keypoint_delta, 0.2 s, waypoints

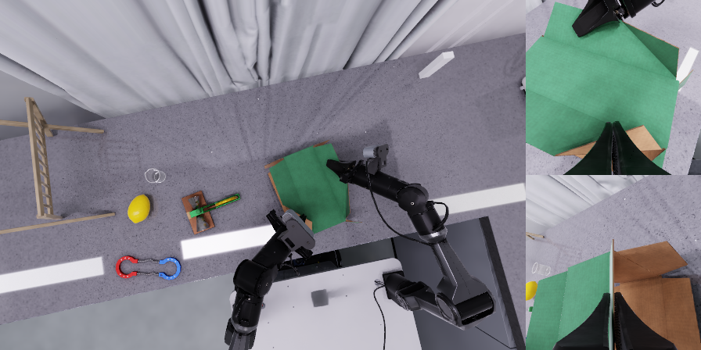R 199 699 88, -74 52 42, 66 70 28, 3. L 104 659 -65, 55 68 49, 67 -1 -74, 0. Camera 867, 0 100 8, 100 0 0

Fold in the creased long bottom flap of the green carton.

R500507501505509501500502498 L471489530503497502503496502
